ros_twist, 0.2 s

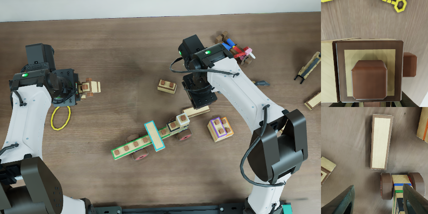R 342 -89 115, -1 3 -100, -94 -34 -1, 46. L 379 275 140, 37 -16 -92, 93 5 36, 31. Camera 29 31 896, 35 -1 -94, -3 -100 0

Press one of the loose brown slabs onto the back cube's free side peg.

right_twist: {linear: {x: -0.008, y: -0.004, z: -0.073}, angular: {x: -0.04, y: 0.01, z: 0.00}}
right_gripper: {position: 0.046}
left_twist: {linear: {x: 0.000, y: 0.000, z: 0.000}, angular: {x: 0.00, y: 0.00, z: 0.00}}
left_gripper: {position: 0.000}
